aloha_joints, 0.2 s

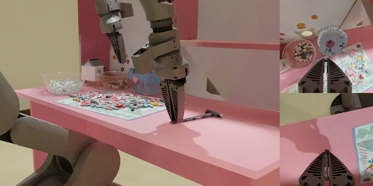R joints 49 -82 -163 -117 -46 31 46, 406 -380 18, 20 -5 -98, 19 98 -1, 13. L joints -21 32 114 -87 -157 42 49, 572 55 136, 23 -13 -96, -25 -97 7, 10. Camera -276 -986 258, 66 73 -19, 74 -67 0
[-0.361, 0.554, 1.996, -1.525, -2.733, 0.739, 0.848, 0.09, 0.858, -1.437, -2.838, -2.038, -0.809, 0.549, 0.810, 0.10]

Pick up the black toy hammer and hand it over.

[-0.361, 0.450, 2.009, -1.373, -2.755, 0.741, 0.809, 0.05, 0.881, -1.452, -2.839, -2.043, -0.801, 0.567, 0.829, 0.00]
